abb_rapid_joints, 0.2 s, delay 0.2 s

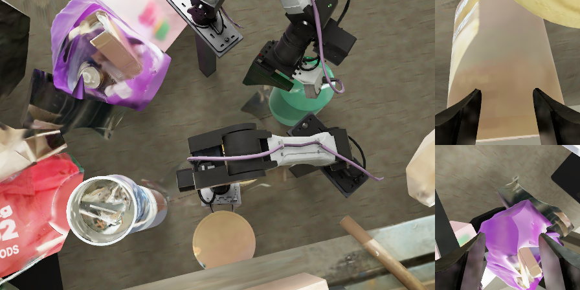R joints 108 90 50 -55 31 4, 20 -23 433, 51 9 -85, 82 25 52, 53. L joints -31 142 48 1 -16 97, 273 159 185, 11 24 -96, -79 61 6, 53. Camera 288 155 1320, -10 -12 -99, -76 65 0
T_ROB_R: MoveAbsJ [108.4,90.1,50.0,-55.2,30.8,3.8], vmax, fine, tool0;
T_ROB_R: g_MoveTo 53.3;
T_ROB_L: MoveAbsJ [-31.4,141.9,48.5,1.5,-15.5,96.9], vmax, fine, tool0;
T_ROB_L: g_MoveTo 53.4;

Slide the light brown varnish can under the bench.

T_ROB_R: MoveAbsJ [108.4,90.1,50.0,-55.2,30.8,3.7], vmax, fine, tool0;
T_ROB_R: g_MoveTo 53.1;
T_ROB_L: MoveAbsJ [-29.2,141.6,49.0,4.8,-21.3,98.7], vmax, fine, tool0;
T_ROB_L: g_MoveTo 52.7;
